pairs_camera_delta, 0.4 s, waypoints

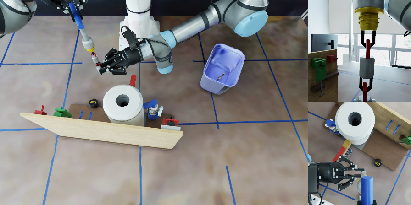R -215 -241 460, -2 43 90, -90 39 -21, 17. L -215 -139 685, -91 41 -8, -41 -83 37, 21. Camera 817, 4 -42 -91

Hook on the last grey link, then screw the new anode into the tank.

R: grip=-16 | L: position x=+27 y=-15 z=+9 rotation rx=+2.5 ry=+0.1 rz=-0.5 grip=+23
